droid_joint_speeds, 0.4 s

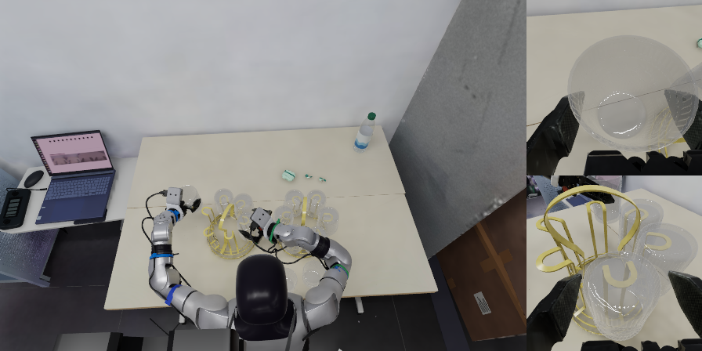R joints -58 -39 35 -25 74 52 -16, 317 48 170, 52 75 -41, 83 -56 4, 81. L joints -56 66 -25 30 -59 40 -27, 434 267 151, 81 -31 -50, -31 -95 9, 76. Camera -129 -6 1128, 55 -1 -83, -6 -100 -3

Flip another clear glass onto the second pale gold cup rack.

[0.03, -0.15, -0.14, -0.16, 0.22, 0.07, -0.07, 0.00, -0.02, 0.05, 0.24, -0.17, -0.30, 0.12, 0.09, 0.30]
